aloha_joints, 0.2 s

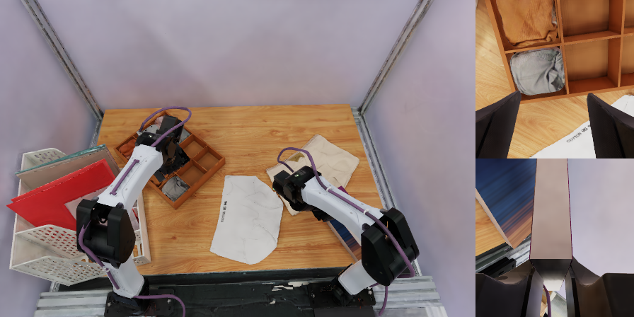R joints 33 92 65 -84 48 23, 212 -308 160, 21 -75 -62, 24 -58 78, 20. L joints -17 104 89 -56 -18 -52, 386 218 141, 38 21 -90, 61 -79 8, 64. Camera -90 32 979, 52 -4 -85, -4 -100 2
[-0.293, 1.810, 1.559, -0.984, -0.322, -0.910, 0.73, 0.584, 1.606, 1.139, -1.471, 0.838, 0.410, 0.23]

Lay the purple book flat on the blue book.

[-0.199, 1.923, 1.557, -0.888, -0.408, -0.918, 0.74, 0.511, 1.771, 1.002, -1.491, 1.061, 0.618, 0.00]
